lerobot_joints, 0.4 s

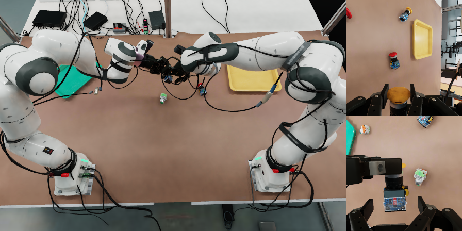R joints 25 14 24 -121 44 153 9, 409 5 218, -1 57 -82, 1 -82 -57, 80. L joints -23 20 -20 -116 -82 147 33, 475 4 219, 1 -82 -58, -5 -58 82, 40. Camera -245 -17 1117, 44 0 -90, -1 -100 -1
{"right_j1.pos": 24.8, "right_j2.pos": 14.1, "right_j3.pos": 23.9, "right_j4.pos": -121.0, "right_j5.pos": 44.4, "right_j6.pos": 153.4, "right_j7.pos": 9.2, "right_grip.pos": 90, "left_j1.pos": -22.5, "left_j2.pos": 20.4, "left_j3.pos": -19.5, "left_j4.pos": -115.9, "left_j5.pos": -82.2, "left_j6.pos": 147.3, "left_j7.pos": 32.6, "left_grip.pos": 45}

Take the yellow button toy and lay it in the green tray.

{"right_j1.pos": 23.4, "right_j2.pos": 8.4, "right_j3.pos": 23.0, "right_j4.pos": -123.2, "right_j5.pos": 44.7, "right_j6.pos": 149.5, "right_j7.pos": 9.8, "right_grip.pos": 90, "left_j1.pos": -21.9, "left_j2.pos": 19.9, "left_j3.pos": -19.2, "left_j4.pos": -116.6, "left_j5.pos": -82.1, "left_j6.pos": 146.4, "left_j7.pos": 32.9, "left_grip.pos": 0}
